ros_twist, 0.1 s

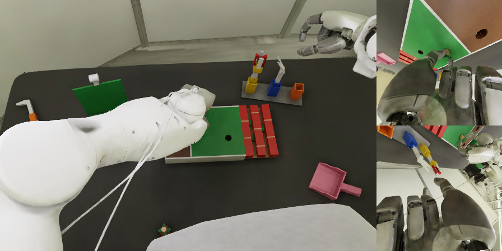R 657 -232 228, 19 46 -87, -94 33 -3, 28, tips -49 -72 197, -46 -107 197, -28 -73 100, -8 -77 94, 10 -85 84. L 550 12 58, 3 -4 -100, 100 -6 3, 14, tips -46 81 191, -45 103 189, -28 77 99, -7 79 94, 11 86 83. Camera 174 71 766, 45 -2 -89, -4 -100 0

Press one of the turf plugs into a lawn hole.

right_twist: {linear: {x: 0.000, y: 0.000, z: 0.000}, angular: {x: 0.00, y: 0.00, z: 0.00}}
right_gripper: {position: 0.030}
right_thumb: {thumb_x: 0.000, thumb_y: 0.000, thumb_z: 0.000}
right_index: {index_x: 0.000, index_y: 0.000, index_z: 0.000}
right_middle: {middle_x: 0.000, middle_y: 0.000, middle_z: 0.000}
right_ring: {ring_x: 0.000, ring_y: 0.000, ring_z: 0.000}
right_little: {little_x: 0.000, little_y: 0.000, little_z: 0.000}
left_twist: {linear: {x: 0.002, y: 0.000, z: -0.012}, angular: {x: 0.00, y: 0.00, z: 0.00}}
left_gripper: {position: 0.000}
left_thumb: {thumb_x: 0.000, thumb_y: 0.000, thumb_z: 0.000}
left_index: {index_x: 0.000, index_y: 0.000, index_z: 0.000}
left_middle: {middle_x: 0.000, middle_y: 0.000, middle_z: 0.000}
left_ring: {ring_x: 0.000, ring_y: 0.000, ring_z: 0.000}
left_little: {little_x: 0.000, little_y: 0.000, little_z: 0.000}
